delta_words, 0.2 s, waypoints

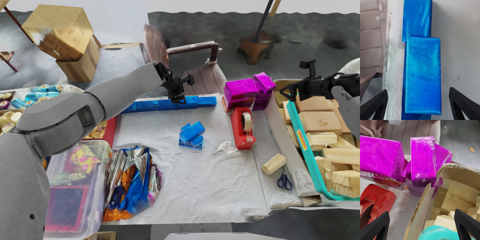R 440 565 466, -27 75 60, 92 2 39, 73. L 10 716 541, 50 86 6, 10 1 -99, 73. Base. Head 0 60. Camera 802, -1 87 49, 100 1 0

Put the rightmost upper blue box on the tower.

R right 11 up 13 away 6 tipaway 1 cw 1 tipright 1 open 1 L right 17 down 23 near 9 tipnear 1 cw 1 open 1
